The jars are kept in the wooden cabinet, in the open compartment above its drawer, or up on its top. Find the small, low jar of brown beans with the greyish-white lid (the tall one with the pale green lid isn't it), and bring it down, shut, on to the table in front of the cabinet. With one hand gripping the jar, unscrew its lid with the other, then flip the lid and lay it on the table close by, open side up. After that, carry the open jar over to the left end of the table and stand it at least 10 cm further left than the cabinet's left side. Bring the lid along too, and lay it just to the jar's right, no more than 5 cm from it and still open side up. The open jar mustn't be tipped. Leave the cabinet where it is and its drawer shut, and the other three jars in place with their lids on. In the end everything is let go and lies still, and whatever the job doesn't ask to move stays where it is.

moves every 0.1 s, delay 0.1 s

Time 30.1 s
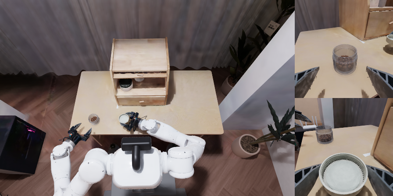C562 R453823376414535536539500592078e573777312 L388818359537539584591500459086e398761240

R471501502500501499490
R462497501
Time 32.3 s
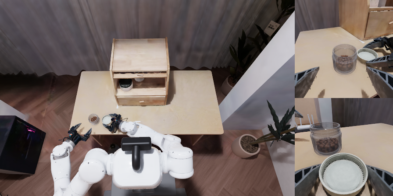C562 R420835379415536540543500590078e540784316 L389818359537539584591500459086e398761240

R498500498
R498500498
R499500498
hold
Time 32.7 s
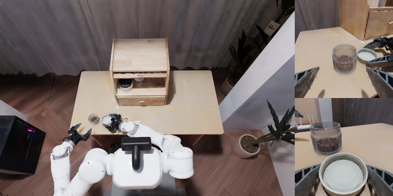C562 R420835378415536539542500591078e540784316 L389818359537539584591500459086e398761240

hold
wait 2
R500500500500500500514
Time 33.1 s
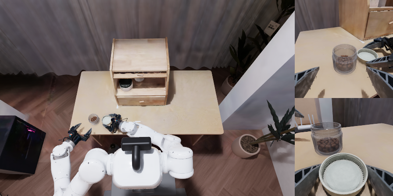C562 R420835378415536539542500591078e540784316 L389818359537539584591500459086e398761240

R500500500500500500509
R500500500500500500507
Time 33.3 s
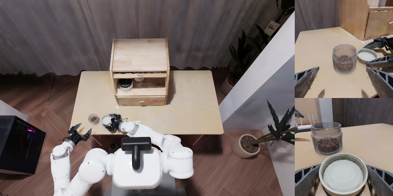C562 R420835378415536539542500591084e540784316 L389818359537539584591500459086e398761240

hold
hold
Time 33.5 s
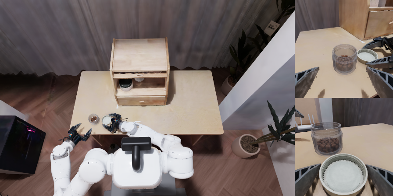C562 R420835378415536539542500591085e541784316 L389818359537539584591500459086e398761240

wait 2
R511493494
R522486488
R528479486
